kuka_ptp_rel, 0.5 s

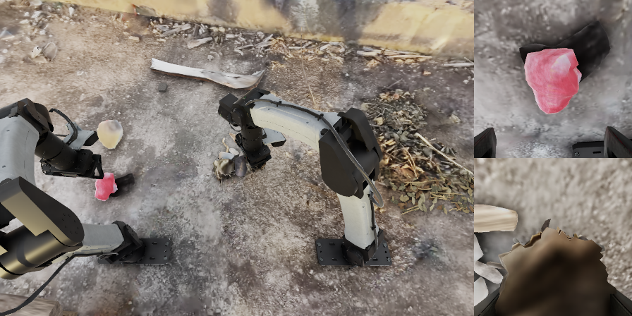R joints 45 122 98 -71 0 108, 273 -35 60, -6 -6 -100, -89 -45 8, 63. L joints 33 80 66 -76 -1 38, 188 434 135, -1 1 -100, -8 -100 -1, 74. Camera -70 0 733, 46 2 -89, 1 -100 -2

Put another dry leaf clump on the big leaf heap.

R: PTP_REL {A1 -6.90, A2 -7.73, A3 -4.61, A4 -3.15, A5 0.06, A6 -8.97}
R: GRIP(55.3)
L: GRIP(74.3)
